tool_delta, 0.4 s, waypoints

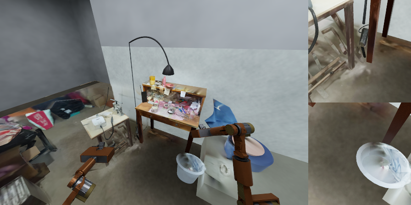R 302 542 472, -10 78 61, 99 0 15, 84. L -327 611 435, 3 42 91, 100 0 -3, 84. Base. Camera 875, 0 52 85, 100 0 0

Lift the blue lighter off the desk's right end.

R499499500500500500500 L500500500500500499500 B519502496
